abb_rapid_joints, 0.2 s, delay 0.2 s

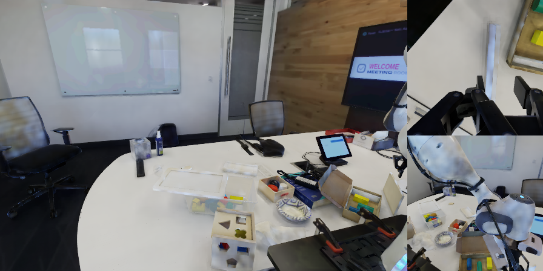R joints -43 39 -16 -108 18 145 -24, 325 -541 186, -1 0 -100, 74 67 -1, 40. Camera -164 604 670, 90 -28 -35, -29 -96 2
MoveAbsJ [-43.0,39.4,-16.4,-107.7,17.6,145.4,-23.8], vmax, fine, tool0;
g_MoveTo 40.2;

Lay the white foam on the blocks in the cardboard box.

MoveAbsJ [-44.3,49.7,-14.9,-94.9,19.1,143.0,-23.4], vmax, fine, tool0;
g_MoveTo 28.3;
